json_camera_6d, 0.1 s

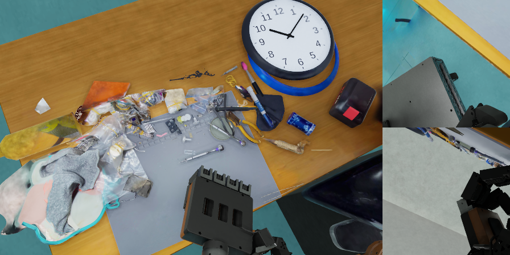R 113 263 735, -45 -89 7, 79 -36 50, 49, tips -92 -72 150, -116 -136 143, -77 -139 150, -37 -91 43, -18 -109 36. L 64 215 724, -14 61 78, -41 -75 51, 33, tips -96 78 145, -92 106 136, -68 126 142, -37 90 43, -18 109 35. Camera 760, 10 -30 -95
{"right": {"position": [0.113, 0.263, 0.735], "rotation": [0.420, -0.281, -0.863, 0.789, -0.357, 0.501], "gripper": 0.049, "thumb": [-0.092, -0.072, 0.150], "index": [-0.116, -0.136, 0.143], "middle": [-0.077, -0.139, 0.150], "ring": [-0.037, -0.091, 0.043], "little": [-0.018, -0.109, 0.036]}, "left": {"position": [0.064, 0.215, 0.724], "rotation": [-0.900, 0.254, -0.353, -0.413, -0.753, 0.512], "gripper": 0.033, "thumb": [-0.096, 0.078, 0.145], "index": [-0.092, 0.106, 0.136], "middle": [-0.068, 0.126, 0.142], "ring": [-0.037, 0.090, 0.043], "little": [-0.018, 0.109, 0.035]}}

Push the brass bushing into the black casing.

{"right": {"position": [0.113, 0.263, 0.735], "rotation": [0.420, -0.281, -0.863, 0.789, -0.358, 0.500], "gripper": 0.047, "thumb": [-0.092, -0.072, 0.150], "index": [-0.116, -0.136, 0.144], "middle": [-0.076, -0.138, 0.150], "ring": [-0.038, -0.091, 0.042], "little": [-0.018, -0.109, 0.035]}, "left": {"position": [0.073, 0.216, 0.724], "rotation": [-0.904, 0.233, -0.359, -0.402, -0.749, 0.527], "gripper": 0.032, "thumb": [-0.096, 0.078, 0.145], "index": [-0.092, 0.106, 0.136], "middle": [-0.068, 0.125, 0.142], "ring": [-0.037, 0.091, 0.043], "little": [-0.019, 0.110, 0.035]}}
